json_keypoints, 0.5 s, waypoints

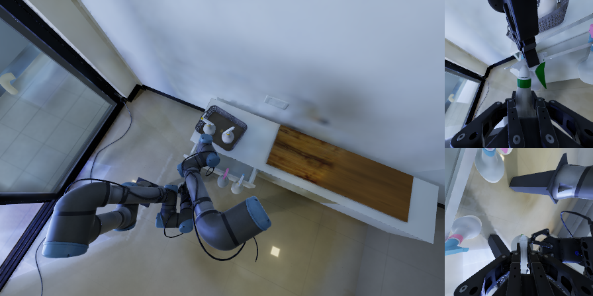R 231 -15 541, -69 1 -72, -66 -42 62, 15. L 170 23 504, 65 41 -64, 5 -86 -51, 36. Camera 205 -219 1640, 24 10 -96, 37 -93 0
{"right": {"points": [313.9, -16.0, 628.5, 242.8, -7.6, 530.6, 219.8, -22.4, 552.3]}, "left": {"points": [91.6, -26.6, 580.0, 171.2, -1.6, 489.4, 168.7, 46.8, 517.9]}}

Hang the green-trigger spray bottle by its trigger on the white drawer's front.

{"right": {"points": [313.6, -16.3, 628.7, 237.5, -11.0, 535.5, 224.3, -19.5, 547.9]}, "left": {"points": [88.8, -27.7, 581.7, 169.2, -13.2, 485.2, 165.5, 55.7, 525.5]}}
